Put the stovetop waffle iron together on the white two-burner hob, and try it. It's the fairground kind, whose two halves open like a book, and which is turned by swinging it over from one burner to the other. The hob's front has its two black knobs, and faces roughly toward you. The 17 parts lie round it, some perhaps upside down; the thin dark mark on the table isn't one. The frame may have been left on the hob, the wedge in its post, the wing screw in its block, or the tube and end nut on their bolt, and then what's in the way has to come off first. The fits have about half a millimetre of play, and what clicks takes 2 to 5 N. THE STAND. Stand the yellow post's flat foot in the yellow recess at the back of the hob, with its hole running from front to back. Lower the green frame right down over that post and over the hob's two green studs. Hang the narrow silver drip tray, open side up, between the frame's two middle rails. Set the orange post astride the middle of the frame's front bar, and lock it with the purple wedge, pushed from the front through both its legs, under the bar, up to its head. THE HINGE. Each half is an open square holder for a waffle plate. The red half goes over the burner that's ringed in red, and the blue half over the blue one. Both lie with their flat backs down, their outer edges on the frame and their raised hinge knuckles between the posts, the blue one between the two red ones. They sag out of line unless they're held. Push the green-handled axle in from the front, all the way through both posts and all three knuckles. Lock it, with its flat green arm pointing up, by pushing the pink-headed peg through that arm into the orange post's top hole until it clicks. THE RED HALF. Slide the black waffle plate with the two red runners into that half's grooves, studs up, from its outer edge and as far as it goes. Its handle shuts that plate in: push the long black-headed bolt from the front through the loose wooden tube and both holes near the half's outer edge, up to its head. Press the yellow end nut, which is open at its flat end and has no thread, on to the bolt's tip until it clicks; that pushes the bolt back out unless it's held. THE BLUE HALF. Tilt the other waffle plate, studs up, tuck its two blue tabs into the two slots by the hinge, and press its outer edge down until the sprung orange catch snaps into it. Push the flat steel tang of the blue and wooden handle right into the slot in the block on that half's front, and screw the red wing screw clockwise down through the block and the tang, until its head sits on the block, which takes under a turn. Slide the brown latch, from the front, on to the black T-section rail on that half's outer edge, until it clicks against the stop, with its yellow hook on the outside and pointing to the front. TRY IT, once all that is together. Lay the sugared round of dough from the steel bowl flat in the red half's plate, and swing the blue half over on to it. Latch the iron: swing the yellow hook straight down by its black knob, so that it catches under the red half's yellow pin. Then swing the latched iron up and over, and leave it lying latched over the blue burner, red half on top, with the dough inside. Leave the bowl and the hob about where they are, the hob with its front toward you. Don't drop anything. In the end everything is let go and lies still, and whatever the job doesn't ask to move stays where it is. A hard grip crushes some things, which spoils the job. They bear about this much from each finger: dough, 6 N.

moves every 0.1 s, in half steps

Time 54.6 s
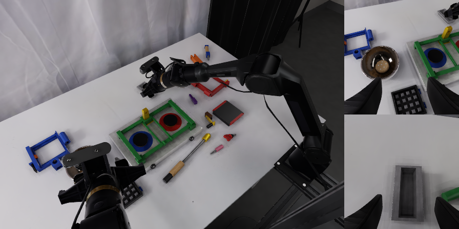C552 R477662410451572548570500572065 L460619305471564571593502536055

R491522518
R488524519
R491524516
R492520517
R495516516
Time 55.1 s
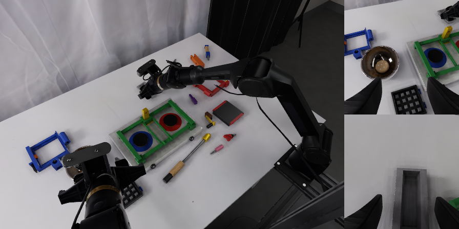C552 R473667412451572548569500572065 L460619305471564571593502536055

R499510514
R498510513
R498510513
R496512515
R496514515
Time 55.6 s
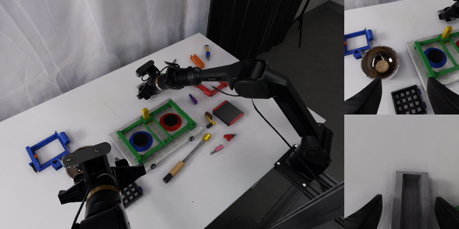C552 R472669414450572548569500572065 L460619305471564571593502536055

R499508512
R503504510
R505502506
R505500506
R505500506
R505500506
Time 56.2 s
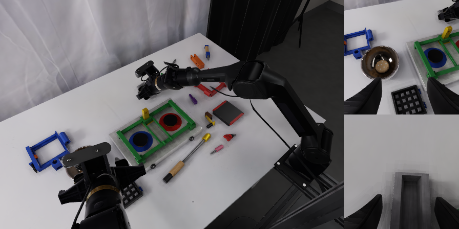C552 R471670415451573548569500572065 L460619305471564571593502536055

R504500505
hold
hold
hold
hold
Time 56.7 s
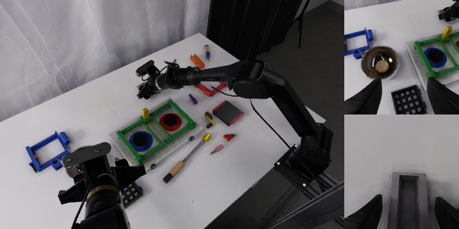C552 R472670415451573548570500572065 L460619305471564571593502536055

R500500500500502500467
R500500500500502500467
R500484500500500500480
R500466500500500500487
R501454498500498500487
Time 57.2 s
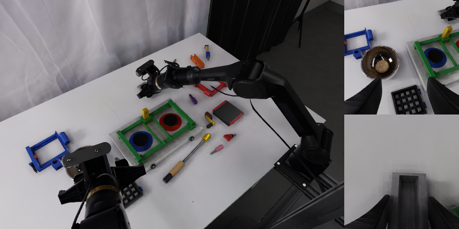C552 R472670415452574547570499571046 L460619305471564571593502536055

R498442499500500503487
R496446502
R495454504504500505490
R495466504504498505490
R496472502
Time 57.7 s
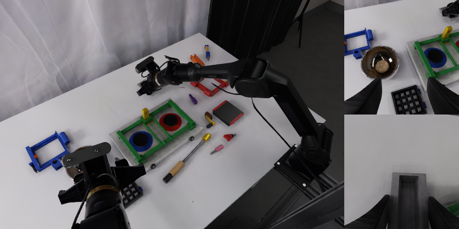C552 R473666415453575547570499571046 L460619305471564571593502536055

R496472502
R494472501504500505490
R494478501
R496486502
R497494500
